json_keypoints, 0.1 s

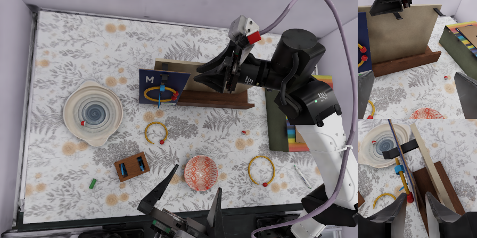R 486 79 261, 26 90 -36, 92 -35 -21, 22. L 238 109 319, 89 -46 3, -45 -86 22, 93. Camera 315 218 702, 12 -19 -97, -1 -98 19
{"right": {"points": [455.2, -28.8, 303.4, 467.1, 86.2, 265.0, 505.3, 71.8, 256.4]}, "left": {"points": [131.1, 164.1, 315.3, 212.1, 60.3, 331.1, 263.2, 157.9, 306.0]}}

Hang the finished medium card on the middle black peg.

{"right": {"points": [454.7, -28.7, 304.4, 466.5, 86.2, 266.1, 504.4, 72.1, 257.6]}, "left": {"points": [131.0, 164.3, 315.4, 212.0, 60.4, 331.3, 263.1, 158.0, 306.2]}}
